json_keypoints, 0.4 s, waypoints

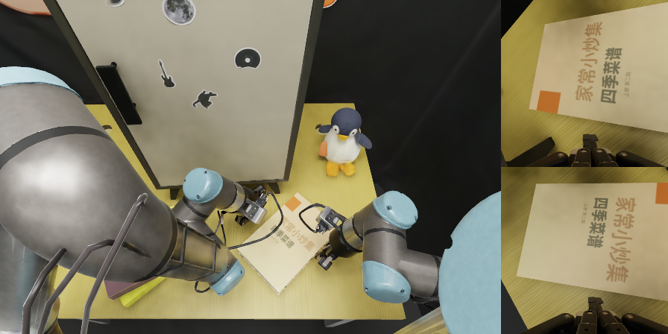R 301 -184 92, -4 29 -95, 77 -59 -22, 0. L 443 -26 88, 21 -44 -87, -71 54 -44, 0. Camera 79 -6 902, 53 2 -85, 1 -100 -1
{"right": {"points": [305.9, -219.1, 206.4, 293.3, -177.8, 94.0, 309.0, -189.8, 89.6]}, "left": {"points": [418.4, 27.1, 193.0, 436.1, -20.4, 83.8, 450.7, -31.5, 92.9]}}

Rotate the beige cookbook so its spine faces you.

{"right": {"points": [300.9, -216.7, 204.3, 289.2, -173.5, 92.6, 304.1, -186.1, 87.9]}, "left": {"points": [421.4, 22.6, 191.8, 438.3, -26.3, 83.1, 452.0, -37.8, 92.2]}}
